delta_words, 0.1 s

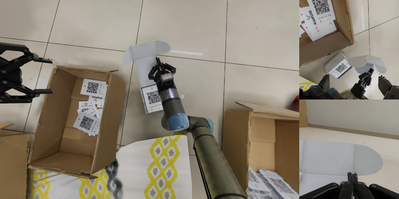R 35 505 253, -20 27 94, 97 -5 23, 3. L -299 325 115, 59 78 21, 29 -45 84, 87. Camera 711, -1 99 14, 100 1 0

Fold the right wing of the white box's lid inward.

R right 4 up 5 near 12 tipaway 5 tipleft 1 close 3 L right 0 tipaway 0 open 1
